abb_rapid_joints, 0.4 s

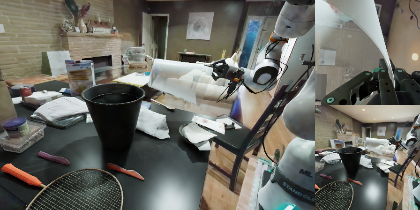R joints -39 12 -29 -135 105 82 -63, 451 -367 381, 95 26 17, -21 12 97, 7. Camera 159 505 522, 52 -74 -41, -80 -59 6
MoveAbsJ [-39.0,11.9,-28.6,-134.6,105.1,81.7,-63.3], vmax, fine, tool0;
g_MoveTo 6.7;

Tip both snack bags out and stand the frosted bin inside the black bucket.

MoveAbsJ [-41.7,9.9,-32.2,-120.7,69.6,66.4,-59.1], vmax, fine, tool0;
g_MoveTo 0.4;
